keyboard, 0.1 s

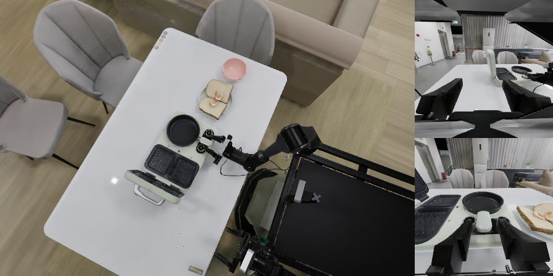R 12 1113 282, -85 22 48, 49 -2 87, 48. L 62 1009 -141, -88 3 47, 47 4 88, 83. Camera 1202, 0 96 27, 100 0 0

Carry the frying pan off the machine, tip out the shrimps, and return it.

R> d9 r7 s5 x1
